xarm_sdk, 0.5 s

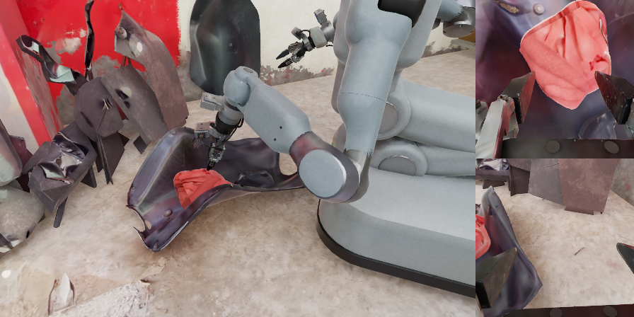R 308 -319 397, 80 24 -56, 28 -96 -1, 101. L 406 184 235, 37 0 -93, 34 -93 14, 62. Camera 62 915 849, 25 -76 -60, -95 -32 0
right.set_servo_cartesian([308.0, -319.4, 397.2, -179.3, -56.2, 15.9])
right.set_gripper_position(850)
left.set_servo_cartesian([405.6, 183.8, 235.1, 171.3, -20.3, 23.2])
left.set_gripper_position(517)

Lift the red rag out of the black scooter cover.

left.set_servo_cartesian([407.9, 166.0, 213.2, 172.5, -18.1, 26.0])
left.set_gripper_position(344)
